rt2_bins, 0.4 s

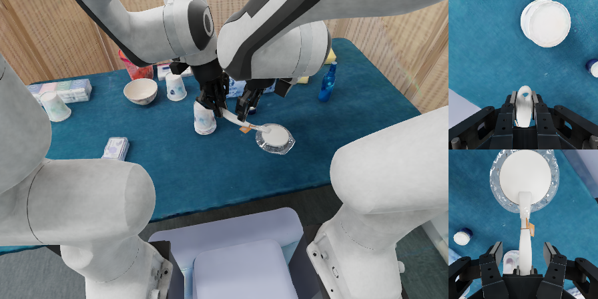R 321 -63 177, 12 17 -98, -79 61 1, 55. L 367 6 144, -16 -21 -96, 81 -59 0, 18. Camera -201 38 664, 63 -4 -78, -10 -99 -3

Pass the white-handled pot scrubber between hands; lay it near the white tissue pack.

0 128 128 126 128 128 128 90 128 128 128 130 126 129 254
